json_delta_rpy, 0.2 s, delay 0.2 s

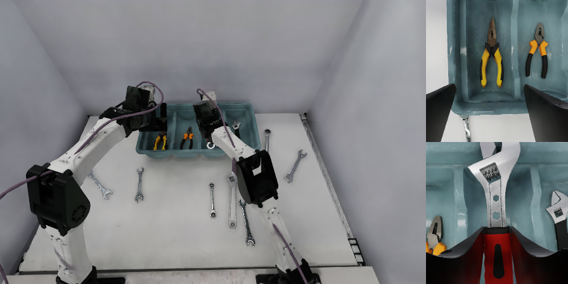R 628 -70 88, 87 -7 -48, -3 -100 8, 33. L 521 157 182, 74 -1 -67, -1 -100 0, 91. Camera -52 -66 799, 62 -2 -79, -2 -100 0

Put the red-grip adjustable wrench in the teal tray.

{"right": {"position": {"x": -1.2, "y": 0.0, "z": -4.7}, "rotation": {"roll": 0.0, "pitch": 0.2, "yaw": 0.1}, "grip": 0.00}, "left": {"grip": 1.00}}
